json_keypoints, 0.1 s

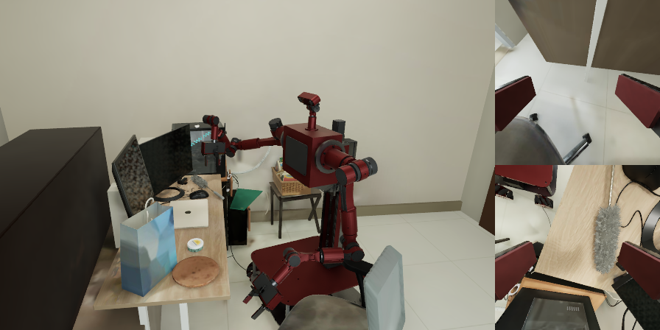R 453 -507 133, 13 11 -99, 97 18 14, 92. L 563 420 -223, 74 1 -67, 0 -100 -1, 92. Base. Camera 997 1466 866, -35 -87 -34, -93 37 0
{"right": {"points": [438.3, -519.7, 251.1, 399.0, -517.0, 124.7, 507.9, -496.6, 140.9]}, "left": {"points": [474.1, 419.0, -142.3, 562.9, 364.2, -223.8, 562.7, 476.1, -222.5]}, "base": [0.0, 0.0, 0.000]}

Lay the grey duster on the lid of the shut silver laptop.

{"right": {"points": [438.2, -519.5, 251.2, 399.0, -516.9, 124.7, 507.8, -496.7, 140.9]}, "left": {"points": [474.1, 419.1, -142.3, 562.9, 364.3, -223.8, 562.7, 476.2, -222.5]}, "base": [9.2, 2.7, 0.012]}
